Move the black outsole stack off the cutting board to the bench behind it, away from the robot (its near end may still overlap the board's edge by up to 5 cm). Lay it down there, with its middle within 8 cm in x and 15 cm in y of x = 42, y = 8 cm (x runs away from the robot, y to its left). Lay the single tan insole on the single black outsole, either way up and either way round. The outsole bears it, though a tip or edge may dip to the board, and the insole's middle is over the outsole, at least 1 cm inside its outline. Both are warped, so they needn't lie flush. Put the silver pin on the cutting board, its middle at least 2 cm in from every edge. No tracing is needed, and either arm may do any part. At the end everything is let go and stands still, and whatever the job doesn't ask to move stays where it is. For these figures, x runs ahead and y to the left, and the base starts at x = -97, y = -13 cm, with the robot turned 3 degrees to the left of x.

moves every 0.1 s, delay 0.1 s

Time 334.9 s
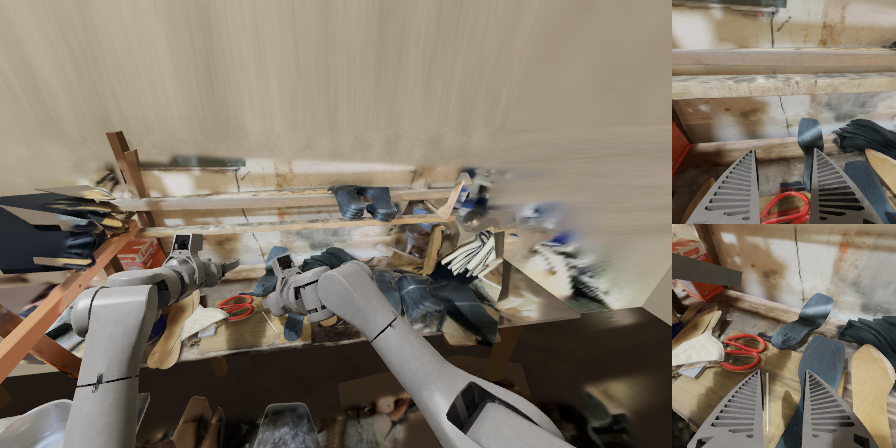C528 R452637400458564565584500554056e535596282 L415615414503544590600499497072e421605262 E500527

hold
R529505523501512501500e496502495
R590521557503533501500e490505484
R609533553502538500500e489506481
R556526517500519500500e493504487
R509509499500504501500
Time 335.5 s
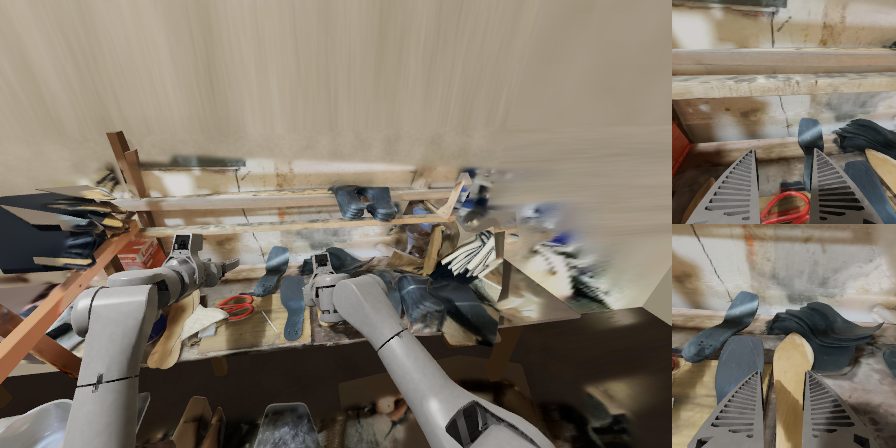C528 R485645417487562578598499518056e533597278 L415615414503544590600499497072e421605262 E500527

R498501499
hold
hold
hold
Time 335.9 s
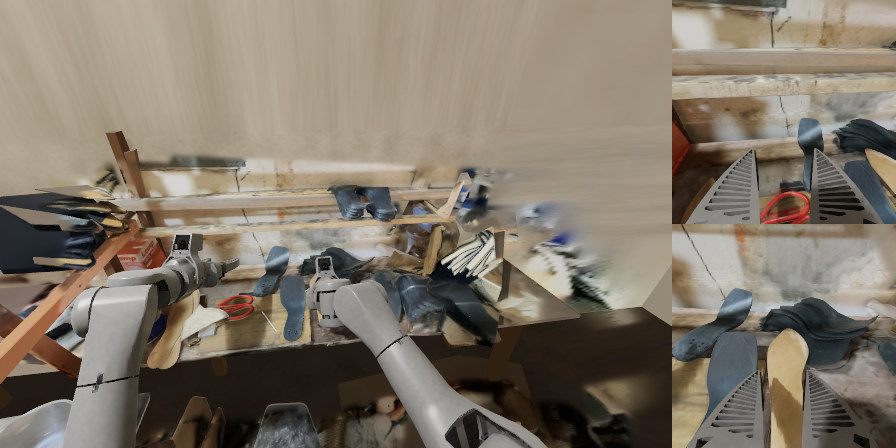C528 R484646416486562578598500518056e532597277 L415615414503544590600499497072e421605262 E500527

R501504504500500500519
R500510507500500500519
R501508507500501500510
R500507507
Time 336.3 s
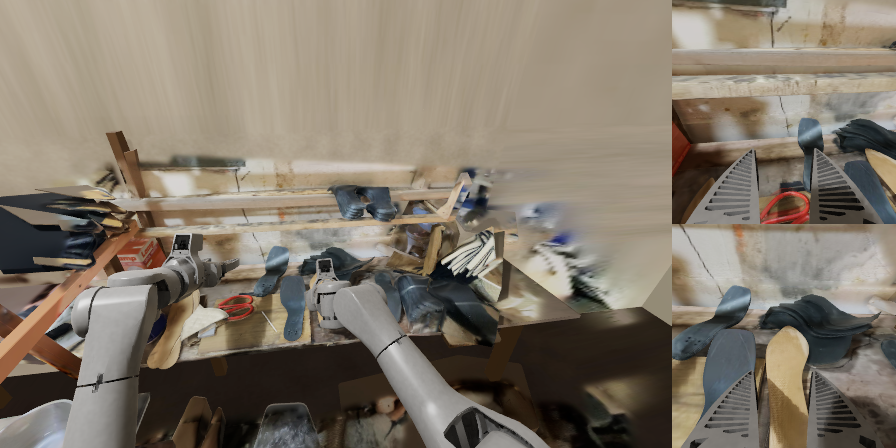C528 R484649418486562577598500517073e532597278 L415615414503544590600499497072e421605262 E500527

R498508508
R498510509e505497510
R497507507e506498509
R504504507
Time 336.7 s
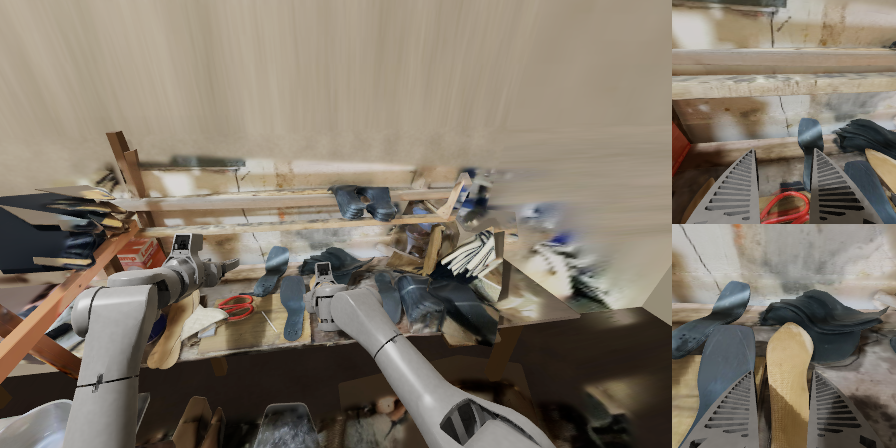C528 R483653420486562577598501517074e532596280 L415615414503544590600499497072e421605262 E500527

R502503504
R500502501500499500495
R499500501500499500495
R499499501500500500492
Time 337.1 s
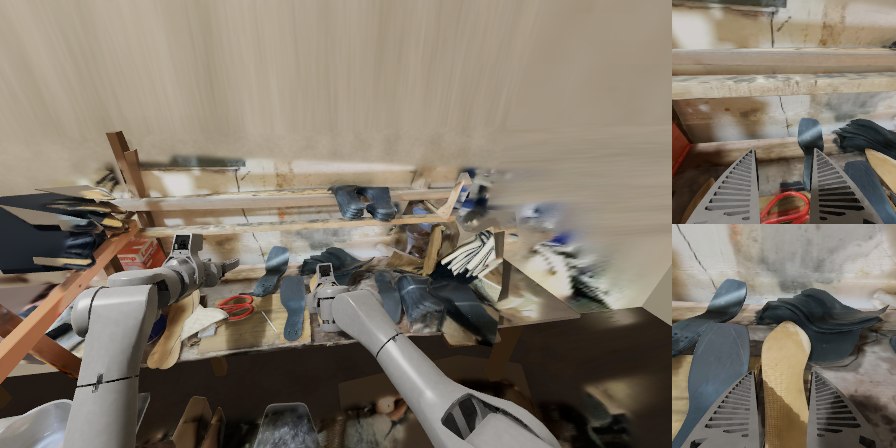C528 R484654421486562577599500517069e533596281 L415615414503544590600499497072e421605262 E500527

R498499500500500500492
R498499500500500500492
R499498500501500500492
R499498500501500500492
